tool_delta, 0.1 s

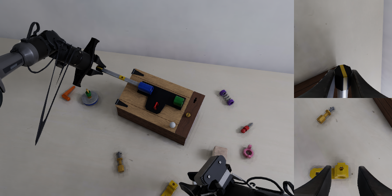R 109 603 179, -63 64 44, 67 16 72, 31. L -165 575 557, 48 80 36, 39 -56 73, 20. Camera 697, 0 80 60, 100 0 0

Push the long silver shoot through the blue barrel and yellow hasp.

R477490513500490496501 L500500500500500500480
